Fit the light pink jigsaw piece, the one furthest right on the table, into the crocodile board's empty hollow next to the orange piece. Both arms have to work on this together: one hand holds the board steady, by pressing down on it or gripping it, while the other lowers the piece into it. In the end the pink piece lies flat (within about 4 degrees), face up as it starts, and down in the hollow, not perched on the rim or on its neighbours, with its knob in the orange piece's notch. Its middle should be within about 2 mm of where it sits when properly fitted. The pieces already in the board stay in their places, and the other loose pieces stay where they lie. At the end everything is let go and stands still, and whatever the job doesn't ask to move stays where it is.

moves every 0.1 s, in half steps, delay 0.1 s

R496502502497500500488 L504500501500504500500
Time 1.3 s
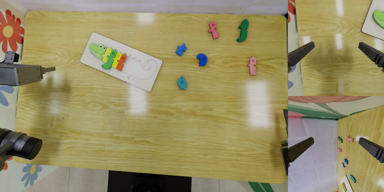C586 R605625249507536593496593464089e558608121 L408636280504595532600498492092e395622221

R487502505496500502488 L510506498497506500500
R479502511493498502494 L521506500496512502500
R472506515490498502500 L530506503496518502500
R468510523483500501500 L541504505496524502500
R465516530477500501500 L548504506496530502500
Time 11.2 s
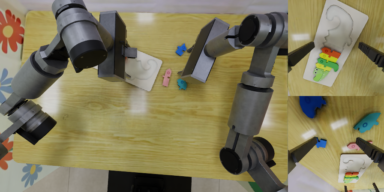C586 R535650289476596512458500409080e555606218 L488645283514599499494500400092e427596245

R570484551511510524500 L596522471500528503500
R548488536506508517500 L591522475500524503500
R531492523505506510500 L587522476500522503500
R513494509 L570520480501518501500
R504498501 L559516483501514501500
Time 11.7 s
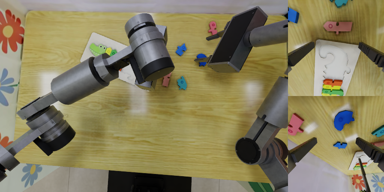C586 R547648297465592519452499412080e564608221 L511651276511599497472500404092e443588243

L539514490501510501500
L524510495
L511508497
L506504497
hold
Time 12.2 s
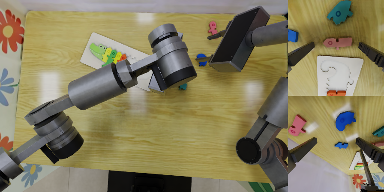C586 R547648297465592519452500412080e564608221 L516653275510599497468500405092e449585241

hold
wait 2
L500506500500502500494
L499512499500502500494
L498514496
L498514496
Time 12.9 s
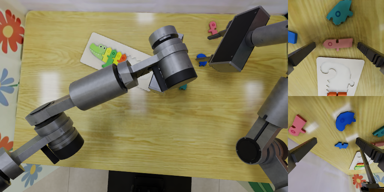C586 R547648297465592519452500412080e564608221 L516655274510599497467501406087e449586240

L499508499
L500508500
L500510500
L500508500
L500504500
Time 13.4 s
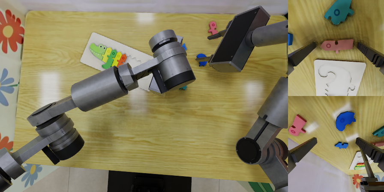C586 R547648297465592519452500412080e564608221 L516657274511599497467501405087e449587240

L500500500500502500468
L500500500500502500468
L501500499500500500478e507502493
L500502500500500500489e507504493
L500502500500500500490
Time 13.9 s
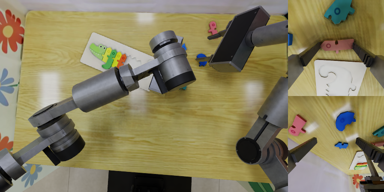C586 R547648297465592519452500412080e564608221 L516658275510599498466501406066e450587239

L500500500499500499490
L500496500
L500494500
L496486502
L493478502
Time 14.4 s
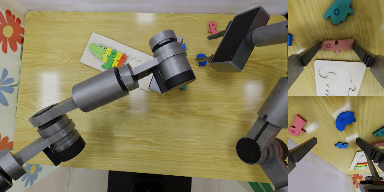C586 R547648297465592519452500412080e564608221 L516656274511599497466501406066e450587239

L493480505
L493484505
L496490502
hold
hold
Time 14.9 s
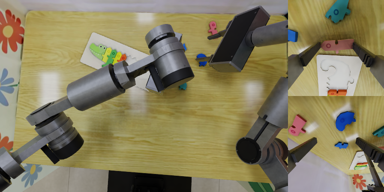C586 R547648297465592519452500412080e564608221 L515653275511599497466501406066e448587240

hold
R491502495500498500460 L492500503
R483502489500498500460 L485498505500502500490
R466504477500498503460 L469496510499504501490
R453506468500496503460 L457494515500506500490
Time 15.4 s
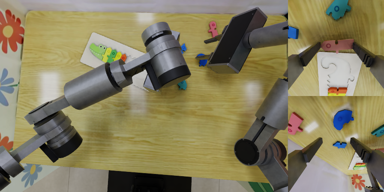C586 R543648295464591519453500412044e561609218 L511652276510599497465500406066e445588242

R436508458500496503460 L439492520500508500490
R427508452500496503469 L427492520500508500490
R418510447502494504482 L422490523500508500490
R418510447502494504495 L419492524499510501490
R421510447500494503500 L426492522501508501490
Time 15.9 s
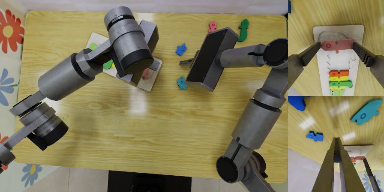C586 R524650282460590518458499409000e551612207 L493650281510599496456500410066e433593245

R420510448500494503500 L433494520500506500490
R421510450500494503500 L447500517499506501490
R423510448501494501500e485514454 L461502513
R434510456501496501500e497516462 L476506508e487512496
R447514466500496503500 L487510505500502500490
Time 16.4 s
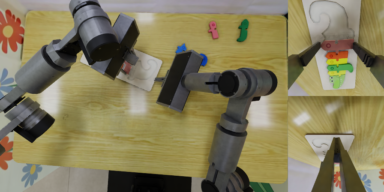C586 R503653269458589517463499407000e544613195 L481649285509599496453500412066e423595247

R464514478 L496510502
R477514487 L499508501
R488512495e520516499 L499506501
R496510499e527518506
R500508500
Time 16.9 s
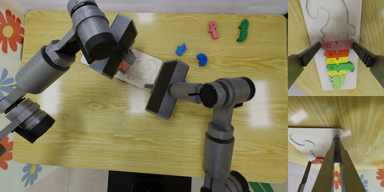C586 R498656266457589516463499407000e544615191 L480651285509599495452500412066e423596247

R500506500
hold
Re509506502
Re509506502
hold
